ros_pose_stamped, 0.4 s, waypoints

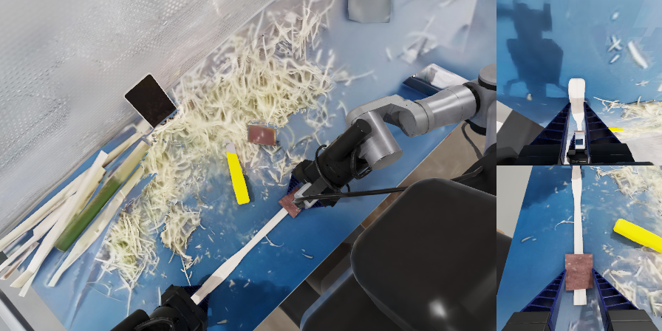R 213 -43 15, 1 63 -77, 100 0 2, 51. L 211 281 12, 0 -38 -93, 100 -1 0, 26. Camera 231 95 979, 13 -11 -98, -69 -72 -1
right_pose: {position: {x: 0.2133, y: -0.0427, z: 0.0150}, orientation: {x: -0.663, y: -0.669, z: -0.242, w: 0.233}}
right_gripper: {position: 0.0507}
left_pose: {position: {x: 0.2109, y: 0.2808, z: 0.0124}, orientation: {x: 0.696, y: 0.692, z: -0.137, w: 0.135}}
left_gripper: {position: 0.0259}

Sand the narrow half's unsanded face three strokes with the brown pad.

right_pose: {position: {x: 0.2127, y: -0.0713, z: 0.0102}, orientation: {x: -0.667, y: -0.669, z: -0.234, w: 0.229}}
right_gripper: {position: 0.0097}
left_pose: {position: {x: 0.2109, y: 0.2811, z: 0.0124}, orientation: {x: 0.696, y: 0.692, z: -0.137, w: 0.135}}
left_gripper: {position: 0.0000}
